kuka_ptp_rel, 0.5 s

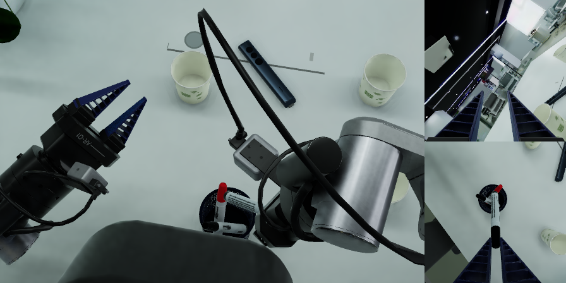R joints -64 -63 46 -132 -81 86 -65, 294 -103 246, 12 28 -95, 84 -55 -5, 15. L joints -5 36 -25 -87 4 -43 118, 436 129 249, 70 -65 29, -20 -57 -80, 39. Camera 52 -55 1140, 35 6 -94, 17 -99 0

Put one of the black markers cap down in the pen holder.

R: PTP_REL {A1 17.21, A2 -8.55, A3 -7.10, A4 -2.48, A5 3.50, A6 -25.38, A7 -8.94}
R: GRIP(0.0)
L: PTP_REL {A1 -5.85, A2 2.60, A3 -2.76, A4 8.06, A5 -9.00, A6 -13.03, A7 6.60}
L: GRIP(37.9)
